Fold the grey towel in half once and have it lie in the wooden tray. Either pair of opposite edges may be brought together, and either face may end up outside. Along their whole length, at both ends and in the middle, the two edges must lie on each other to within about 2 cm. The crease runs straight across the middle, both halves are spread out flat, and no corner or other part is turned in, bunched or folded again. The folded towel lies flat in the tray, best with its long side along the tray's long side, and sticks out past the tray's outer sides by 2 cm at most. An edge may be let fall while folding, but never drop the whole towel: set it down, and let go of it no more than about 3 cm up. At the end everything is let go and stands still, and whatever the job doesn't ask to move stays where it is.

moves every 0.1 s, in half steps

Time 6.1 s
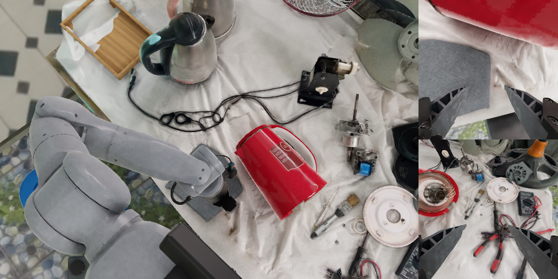C575 R585756231530580552587499451079e568645146 L506782279522597488564476427056e419700308

L508514491504506505465
L509512492503504503484
L505512493504504505494
L505510493504504505500
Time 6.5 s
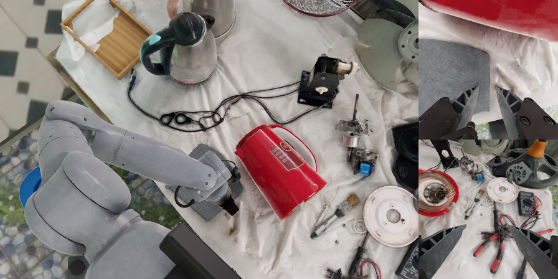C575 R585756231530580552587499451079e568645146 L507785278518598490563480424030e423703307

L505510493
L506510495503502503500
L505508493
L506504495501502502500
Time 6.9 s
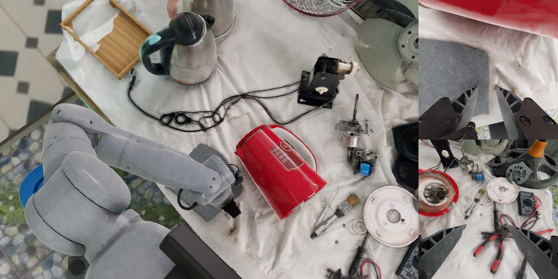C575 R585756231530580552587499451079e568645146 L508787277516598491562483423030e425704306

L503506497
L503508497
L502508499
L502508499
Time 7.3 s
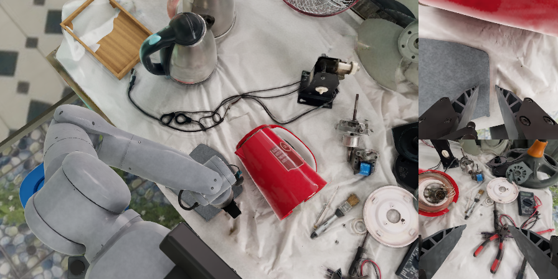C575 R585756231530580552587499451079e568645146 L508789277516598491562483423030e426705306

L500510497
L502510496
L500510497
L500510497
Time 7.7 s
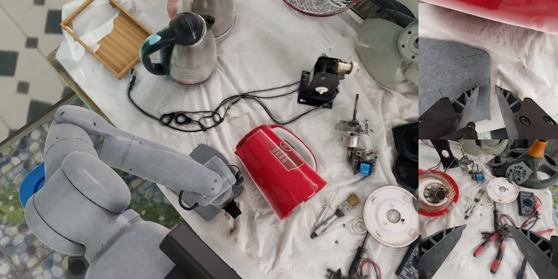C575 R585756231530580552587499451079e568645146 L508790278516598491562483423030e426705306

L499506496
L499502496
L499502496
L499502496
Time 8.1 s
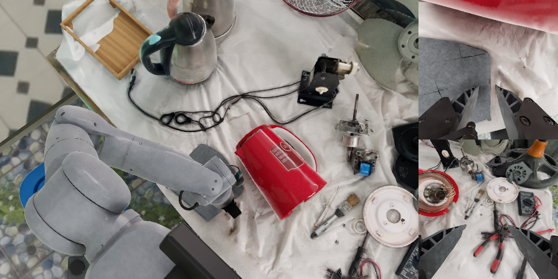C575 R585756231530580552587499451079e568645146 L508791278516598491562483423030e426705306

L499502496
L499502496
L499502496
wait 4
L499500498498500501470
L499500498498500501470
L498500501500500500483
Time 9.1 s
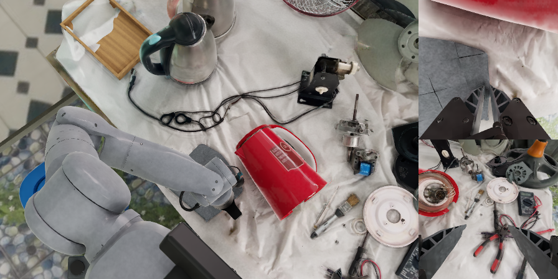C575 R585756231530580552587499451079e568645146 L508791276516598490562483423009e426706305

L498500504502500499491
L498500504500500500491
L498500504501500502491
L501500504
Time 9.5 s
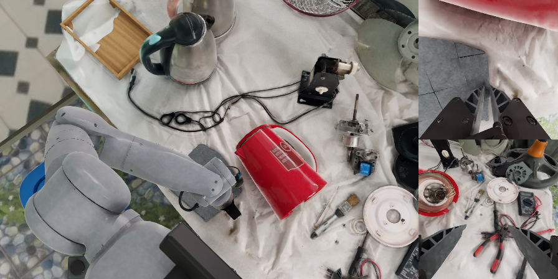C575 R585756231530580552587499451079e568645146 L508791277515598491562483423009e426706305

L501498504
hold
hold
L495468507502498490491
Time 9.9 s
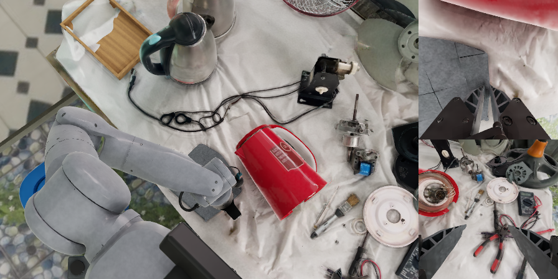C575 R585756231530580552587499451079e568645146 L508790277516598491562483423009e425705306

L490436510505494481491
L477428519505490481491
L469432525505486483491
L463438533504484486491
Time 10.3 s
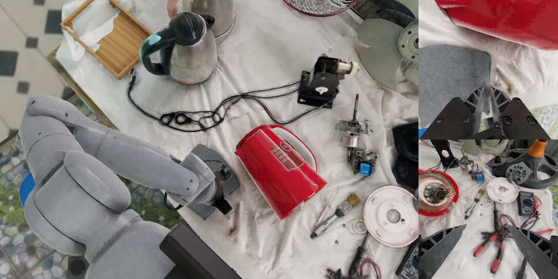C575 R585756231530580552587499451079e568645146 L503777280529595496566477428009e413695309

L459442536503484487491
L465462533502488490491
L473478524502492496491
L478484521500494497491
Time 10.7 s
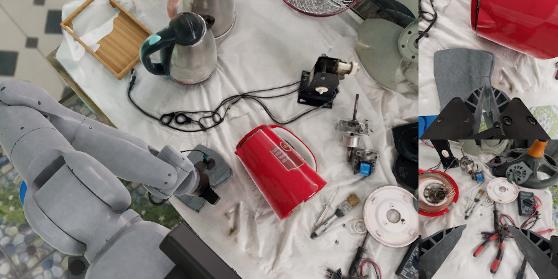C575 R585756231530580552587499451079e568645146 L497770285535594499570473434009e405684311

L482482520500494497491
L479484522500494497491
L489488514
L484494515502496499491
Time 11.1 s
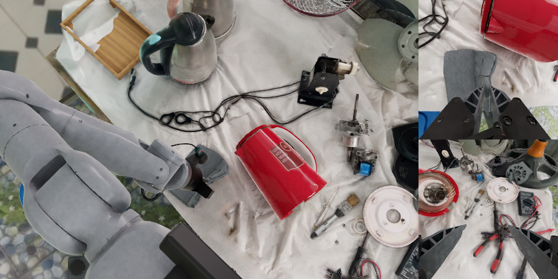C575 R585756231530580552587499451079e568645146 L493768289536593500572472437009e402676313

L484496518500494497491
L479498522499494498491
L478500523499494498491
L476500525499494498491
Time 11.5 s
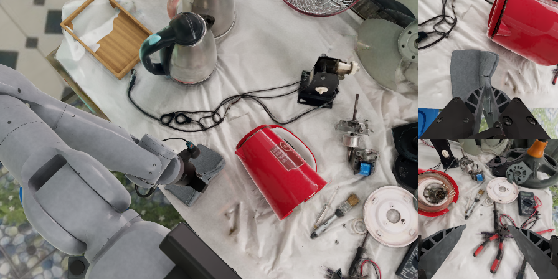C575 R585756231530580552587499451079e568645146 L490768292538592500574469440009e400670314

L482500520
L482504520500496500491
L482508520499494498491
L478510523497494500491
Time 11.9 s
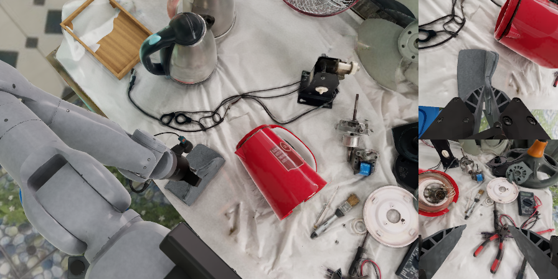C575 R585756231530580552587499451079e568645146 L486769295539592500576468443009e399665315

L479510522497494500491
L478512523498494501491
L484508515
L487510516499498498491
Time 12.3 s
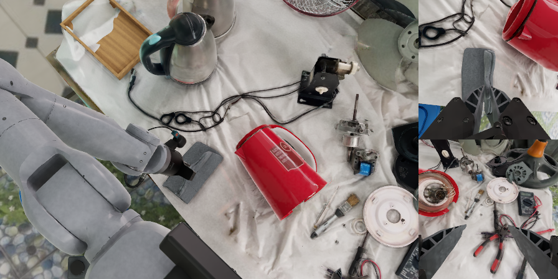C575 R585756231530580552587499451079e568645146 L482771298539592499578467446009e398662315

L487514516496498498491
L481518518497496503491
L484514515
L487512513497498500491
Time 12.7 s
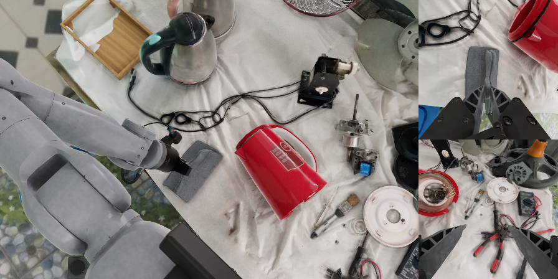C575 R585756231530580552587499451079e568645146 L480774301539592498579465449009e398661315

L487512513
L490510510497498500491
L492510506
L492510506
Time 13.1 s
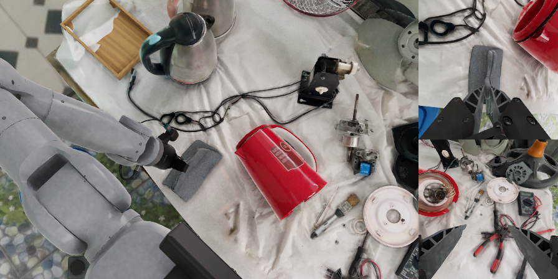C575 R585756231530580552587499451079e568645146 L478776303539592497579464450009e398661315

L492510506498500501491
L495508507497500500491
L498508507
L499508506497498500491
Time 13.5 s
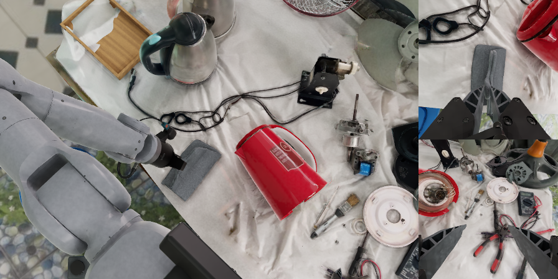C575 R585756231530580552587499451079e568645146 L476779304539592495580464451009e398661315

L498506504
L498506504
L499506506
L498506504497500500491
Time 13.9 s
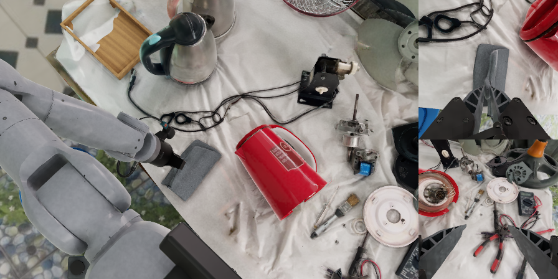C575 R585756231530580552587499451079e568645146 L475780304539592494580464452009e398662315

L498506504
L499506506
L501506504
L499506506497500500491
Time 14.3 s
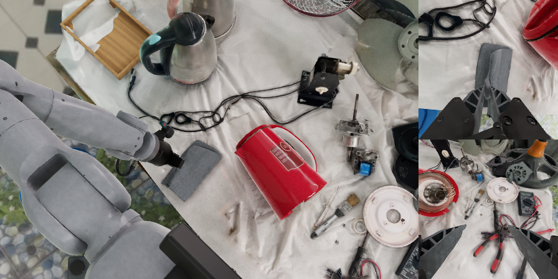C575 R585756231530580552587499451079e568645146 L474782305538592493580463453009e398663315

L498506504
L502502506
L504498505
L504498505
L504498502
L504498502
L505498503
L505498503
L504498502
L503498503
L503498503
L503498503
L503498503
L503498503
L504498502
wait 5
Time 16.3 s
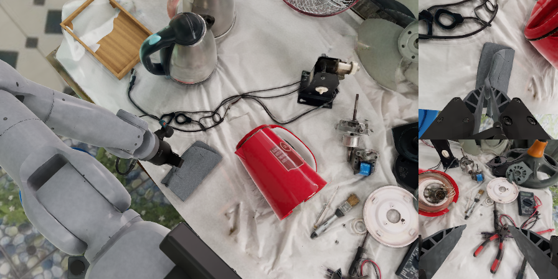C575 R585756231530580552587499451079e568645146 L474782305538592492580463453009e398663315

L496488511505502509525
L492476519510506518525
L496466524511508520519
L498466523508510519500
